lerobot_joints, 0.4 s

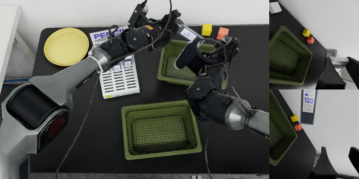R joints 44 91 -46 -87 61 50, 370 -219 289, 84 -40 -37, 21 -38 90, 45. L joints -37 122 -95 -52 10 -25, 469 -111 257, 59 -65 -48, 17 -47 86, 31. Camera -3 0 847, 42 2 -91, -2 -100 -4
{"right_j1.pos": 44.4, "right_j2.pos": 90.8, "right_j3.pos": -46.5, "right_j4.pos": -87.4, "right_j5.pos": 61.0, "right_j6.pos": 50.0, "right_grip.pos": 45, "left_j1.pos": -37.2, "left_j2.pos": 122.0, "left_j3.pos": -94.6, "left_j4.pos": -52.4, "left_j5.pos": 10.0, "left_j6.pos": -25.3, "left_grip.pos": 31}

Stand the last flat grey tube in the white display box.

{"right_j1.pos": 43.7, "right_j2.pos": 90.7, "right_j3.pos": -45.5, "right_j4.pos": -87.7, "right_j5.pos": 60.3, "right_j6.pos": 50.6, "right_grip.pos": 46, "left_j1.pos": -49.1, "left_j2.pos": 113.3, "left_j3.pos": -71.2, "left_j4.pos": -80.7, "left_j5.pos": -31.2, "left_j6.pos": 24.5, "left_grip.pos": 20}
